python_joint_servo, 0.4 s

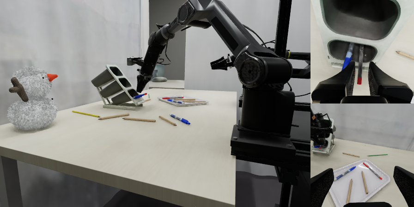R joints 5 -1 1 0 18 -10, 178 -275 197, 97 13 -22, 16 -98 15, 100. L joints -38 139 -118 14 56 -60, 462 -7 90, 39 -2 -92, 26 -96 13, 23. Camera 43 771 181, 40 -90 -18, -91 -40 0
right.servo_j([0.085, -0.020, 0.009, -0.006, 0.319, -0.183])
right.gripper.move(0.100)
left.servo_j([-0.661, 2.427, -2.053, 0.252, 0.983, -1.044])
left.gripper.move(0.023)

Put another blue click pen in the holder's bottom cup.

left.servo_j([-0.662, 2.331, -1.914, 0.258, 0.917, -1.010])
left.gripper.move(0.024)
